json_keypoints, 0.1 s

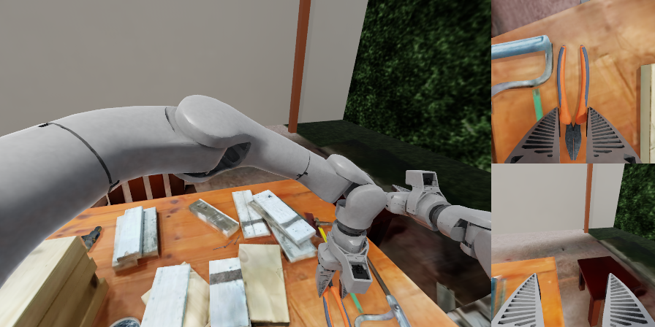R 469 -432 190, 95 0 -32, 0 -100 0, 119. L 214 -208 17, 0 0 -100, 9 100 0, 50. Base. Camera -119 25 589, 89 0 -45, 0 -100 -1
{"right": {"points": [355.5, -431.9, 229.0, 469.4, -362.6, 190.5, 469.0, -501.8, 190.4]}, "left": {"points": [214.3, -207.7, 136.9, 217.0, -173.2, 16.8, 210.8, -243.0, 17.0]}, "base": [0.0, 0.0, 0.000]}

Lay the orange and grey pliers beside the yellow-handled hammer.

{"right": {"points": [355.5, -431.8, 229.0, 469.4, -362.6, 190.5, 468.9, -501.8, 190.5]}, "left": {"points": [213.0, -207.5, 147.0, 213.6, -193.4, 26.9, 211.0, -222.5, 27.1]}}
